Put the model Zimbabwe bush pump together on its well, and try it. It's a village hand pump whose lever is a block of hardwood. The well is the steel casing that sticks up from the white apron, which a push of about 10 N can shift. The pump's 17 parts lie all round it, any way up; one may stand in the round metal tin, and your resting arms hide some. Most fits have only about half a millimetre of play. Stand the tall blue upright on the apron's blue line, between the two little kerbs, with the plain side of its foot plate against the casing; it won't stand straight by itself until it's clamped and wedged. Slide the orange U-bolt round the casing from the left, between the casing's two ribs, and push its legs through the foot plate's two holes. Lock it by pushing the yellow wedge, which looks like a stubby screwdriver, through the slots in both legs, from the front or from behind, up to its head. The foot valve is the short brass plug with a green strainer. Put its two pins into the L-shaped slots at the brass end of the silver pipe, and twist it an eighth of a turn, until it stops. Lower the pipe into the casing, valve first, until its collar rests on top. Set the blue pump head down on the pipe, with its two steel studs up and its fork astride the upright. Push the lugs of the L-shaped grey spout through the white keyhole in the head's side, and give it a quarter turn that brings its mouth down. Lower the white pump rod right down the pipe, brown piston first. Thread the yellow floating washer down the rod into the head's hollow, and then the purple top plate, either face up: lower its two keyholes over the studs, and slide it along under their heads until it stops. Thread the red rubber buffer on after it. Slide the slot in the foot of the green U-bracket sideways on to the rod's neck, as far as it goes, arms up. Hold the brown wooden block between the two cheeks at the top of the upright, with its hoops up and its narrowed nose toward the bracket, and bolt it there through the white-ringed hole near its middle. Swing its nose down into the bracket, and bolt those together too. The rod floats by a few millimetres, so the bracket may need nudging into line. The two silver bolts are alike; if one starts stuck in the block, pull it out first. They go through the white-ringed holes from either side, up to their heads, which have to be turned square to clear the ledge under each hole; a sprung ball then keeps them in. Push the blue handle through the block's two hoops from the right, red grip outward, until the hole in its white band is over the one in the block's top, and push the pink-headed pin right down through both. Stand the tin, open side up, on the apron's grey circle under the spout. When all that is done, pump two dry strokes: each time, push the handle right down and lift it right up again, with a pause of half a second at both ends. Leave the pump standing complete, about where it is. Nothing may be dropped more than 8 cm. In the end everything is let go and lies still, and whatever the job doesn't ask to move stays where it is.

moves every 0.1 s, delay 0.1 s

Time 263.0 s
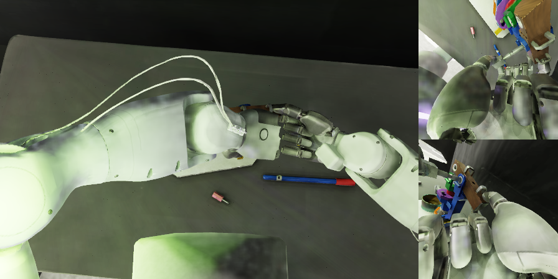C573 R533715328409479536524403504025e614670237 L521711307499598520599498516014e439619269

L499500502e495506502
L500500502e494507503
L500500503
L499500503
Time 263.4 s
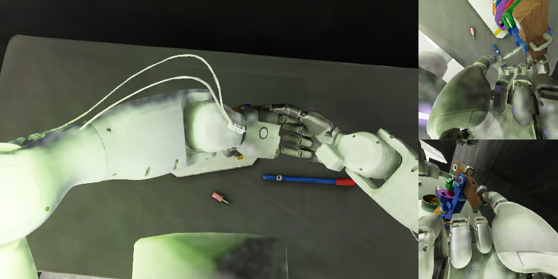C573 R533715328409479536524403504025e614670237 L521711307499598520599498516014e438620270

L500500502
L500500502
L500500503
L500500503
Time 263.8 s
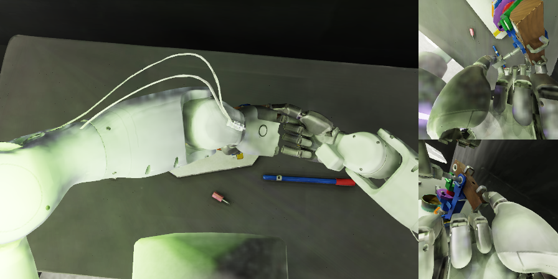C573 R533715328409479536524403504025e614670237 L521711309499598520599498516014e438621270

L500500503
L500499503
L500499503
L500500503
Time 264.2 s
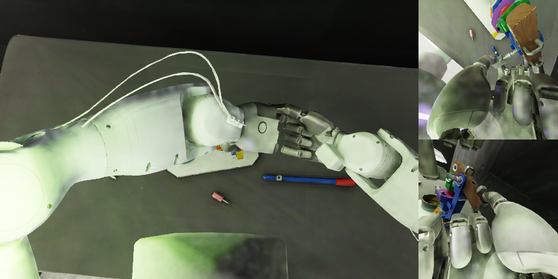C573 R533715328409479536524403504025e614670237 L520711310499598520599498516014e438621270

L500500503e497506502
L500500503e496506502
L500500502
L500500502
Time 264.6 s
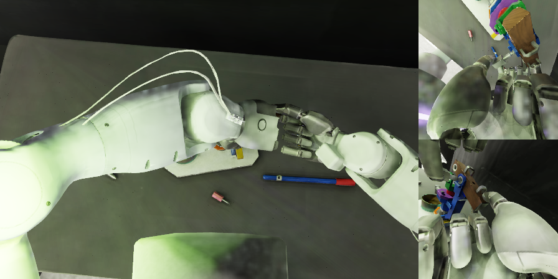C573 R533715328409479536524403504025e614670237 L520711311499598520599498516014e438623271

L499500503
L499500503
L500500503
L500500503
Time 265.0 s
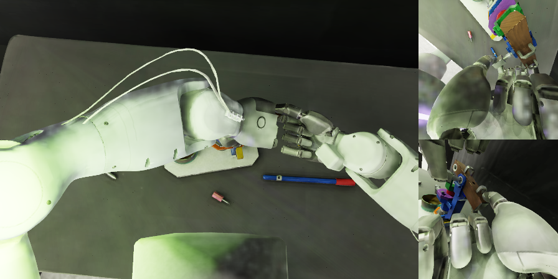C573 R533715328409479536524403504025e614670237 L520711312499598520599498516014e438623271

L500500503
L500500503
L500500502
L500500502
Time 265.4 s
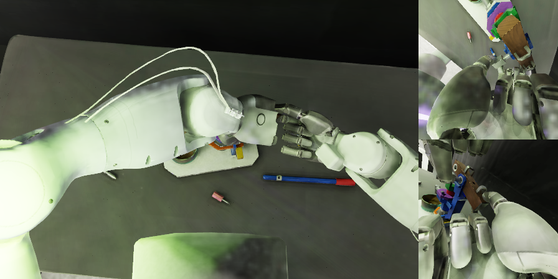C573 R533715328409479536524403504025e614670237 L520711314499598520599498516014e438624271

L500500503
L500500502
L500500502
L500500503
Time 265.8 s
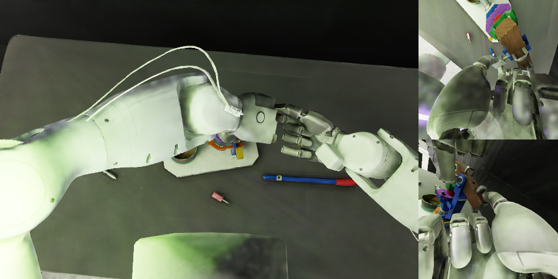C573 R533715328409479536524403504025e614670237 L520711315499598520599498516014e438624271

hold
L500500502
L499500503
L500500502
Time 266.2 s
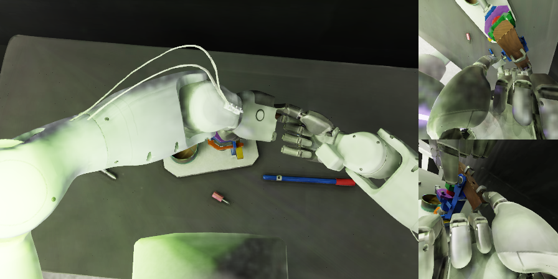C573 R533715328409479536524403504025e614670237 L520711315499598520599498516014e438624271

L500500503
L499499504
L499499504
L500500500
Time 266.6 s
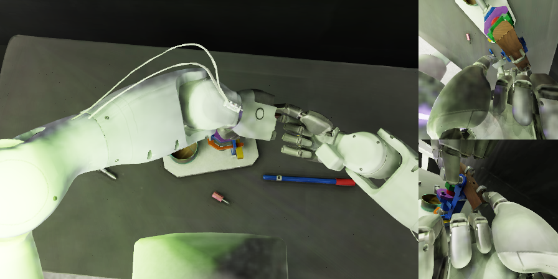C573 R533715328409479536524403504025e614670237 L520711316499598519599498515014e439624272

hold
hold
hold
hold
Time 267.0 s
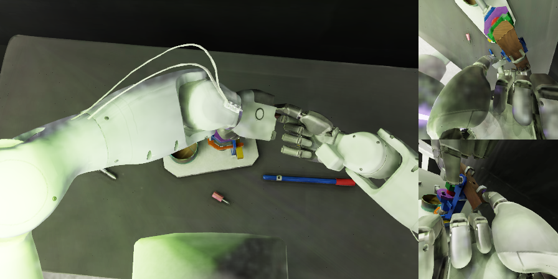C573 R533715328409479536524403504025e614670237 L519711316499598520599498516014e438624272

R500500501500498500490 L500499501499500500490
R499500501500497500490 L500499501499499500490
hold
L500499500499498499490
L500499501
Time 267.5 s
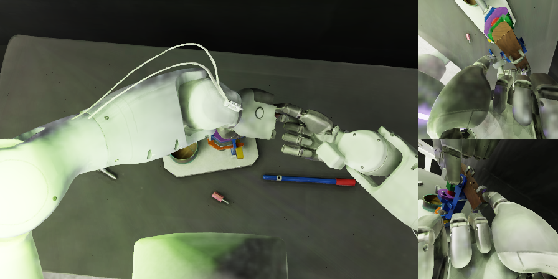C573 R533715328408479534524403505025e614670238 L519711316499598519599498517014e438624272

L500500502
L500500503
Re500494504 L500500503
Re500493504 L500500502
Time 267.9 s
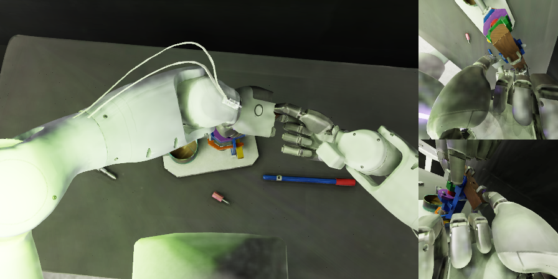C573 R533715328408479533524403505025e614670238 L519710317499598519598497518014e438625272

L500500502
L500500502
L499500503
L499500502
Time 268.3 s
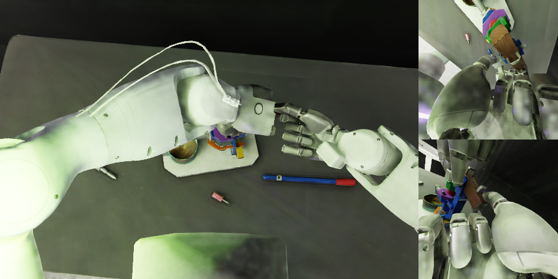C573 R533715328408479533524403505025e614668239 L519710318500598518598497518014e439625272

hold
hold
hold
hold
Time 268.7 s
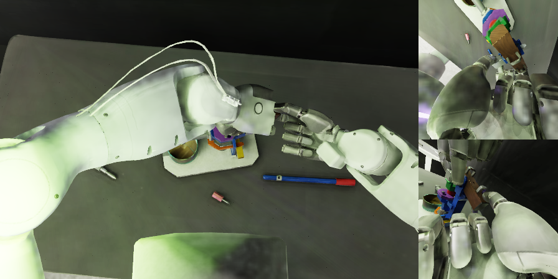C573 R533715328408479533524403505025e614668239 L519710318500598518598497518013e439625272

hold
hold
hold
L500500502500500501516
L500500502500500501516
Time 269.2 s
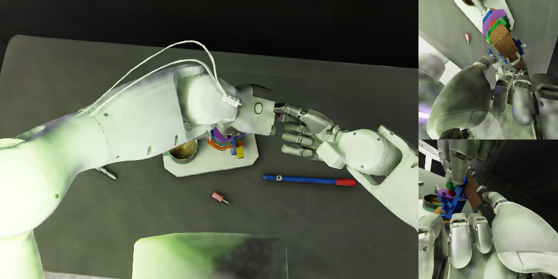C573 R533715328408479533524403505025e614668239 L519710318499598518598497517014e439625272

L499500502500499500512
hold
hold
hold
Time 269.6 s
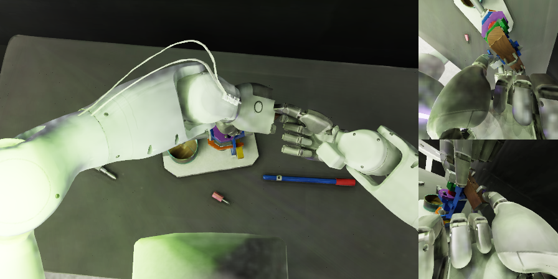C573 R533715328408479533524403505025e614668239 L519710319499598519598497518025e439625272

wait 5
L500495499
L500489498
L500483497
L500479496
